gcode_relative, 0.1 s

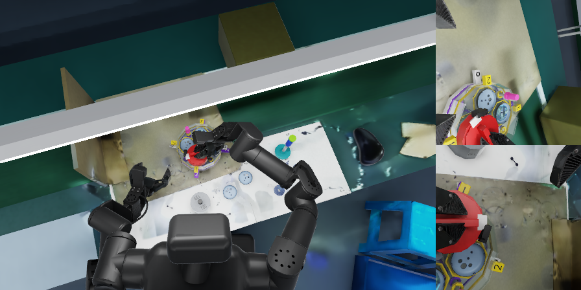R 439 58 137, -18 55 -81, 95 32 0, 12. L 366 217 179, 80 -13 -59, -16 -99 1, 108. Camera 76 -48 1329, 32 1 -95, 6 -100 1

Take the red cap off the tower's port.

T1 G91 G1 X0.1 Y0.1 Z0.0 A0.0 B0.0 C5.5 S0.0
